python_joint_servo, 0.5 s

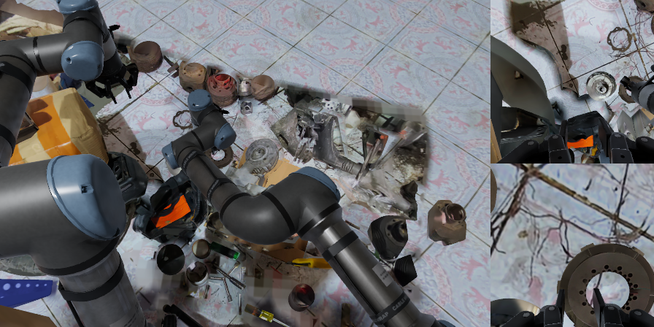R joints -50 -177 -27 -67 90 49, 765 158 25, 0 -1 -100, -17 -99 1, 34. L joints -74 -119 -76 -76 90 -13, 692 358 427, -1 -1 -100, 48 -88 0, 38. Camera 74 -32 1254, 46 3 -89, 7 -100 0
right.servo_j([-0.880, -3.084, -0.473, -1.162, 1.571, 0.857])
right.gripper.move(0.034)
left.servo_j([-1.289, -2.081, -1.326, -1.326, 1.564, -0.230])
left.gripper.move(0.038)

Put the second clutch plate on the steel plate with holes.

right.servo_j([-0.880, -3.065, -0.487, -1.163, 1.571, 0.856])
right.gripper.move(0.035)
